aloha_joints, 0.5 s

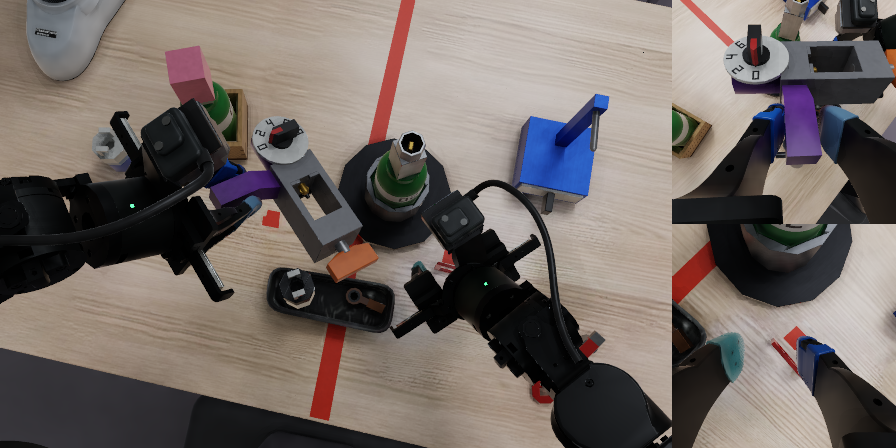R joints 16 42 -55 96 29 1 -35, 254 -78 77, 38 25 -89, 69 -72 10, 36. L joints -31 -78 46 128 -73 -7 30, 247 111 272, 42 -57 -71, -72 -68 13, 18. Camera 128 11 821, 19 4 -98, 19 -98 0
[-0.534, -1.359, 0.798, 2.226, -1.272, -0.116, 0.517, 0.20, 0.286, 0.727, -0.966, 1.675, 0.504, 0.026, -0.618, 0.39]

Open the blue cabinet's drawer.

[-0.534, -1.359, 0.798, 2.226, -1.272, -0.116, 0.517, 0.00, 0.092, 0.720, -0.734, 1.476, 0.655, -0.241, -0.199, 0.40]
